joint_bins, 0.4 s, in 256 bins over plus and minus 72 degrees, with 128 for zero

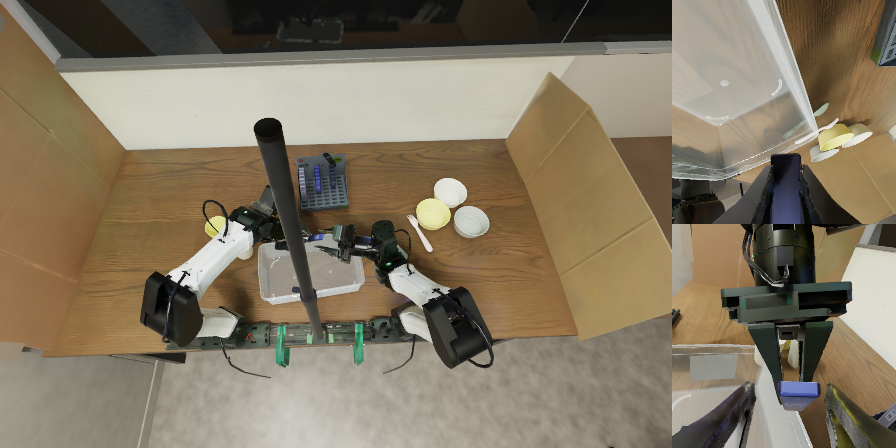R joints 24 64 18 39 -52 -22, 222 -13 210, 26 96 -8, 94 -23 26, 43. L joints -30 78 60 -44 26 -109, 248 29 169, 16 -57 -80, 93 -18 31, 18. Camera -166 -43 1007, 48 -2 -88, -4 -100 0

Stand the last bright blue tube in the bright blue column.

128 128 128 128 128 128 45 128 128 128 128 128 128 36
